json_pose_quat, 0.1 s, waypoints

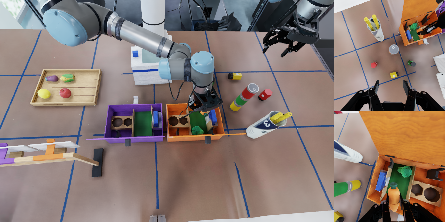R 528 225 116, 12 24 -96, 28 -94 -19, 31. L 367 514 316, 1 0 -100, -36 -93 0, 75. Camera 850 -8 793, -43 7 -90, 7 100 5
{"right": {"position": [0.528, 0.225, 0.116], "rotation": [0.110, -0.982, -0.136, -0.076], "gripper": 0.031}, "left": {"position": [0.367, 0.514, 0.316], "rotation": [0.000, 0.983, -0.183, 0.004], "gripper": 0.075}}

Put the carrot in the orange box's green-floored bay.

{"right": {"position": [0.529, 0.225, 0.086], "rotation": [0.109, -0.981, -0.141, -0.074], "gripper": 0.000}, "left": {"rotation": [0.000, 0.983, -0.183, 0.002]}}
